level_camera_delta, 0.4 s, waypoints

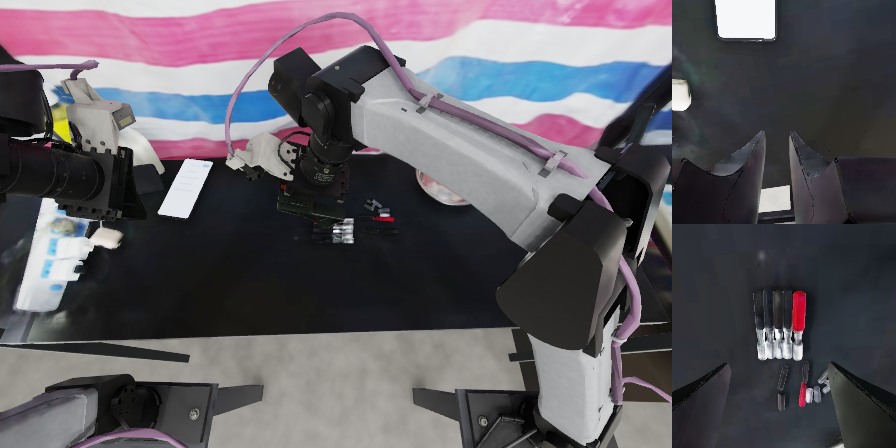R -25 444 267, -34 94 1, 3 0 100, 73. L -321 398 231, 7 89 45, 99 0 -15, 18. Camera 551, -1 89 46, 100 1 0

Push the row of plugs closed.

R500506500499500499499 L500500500500500500499
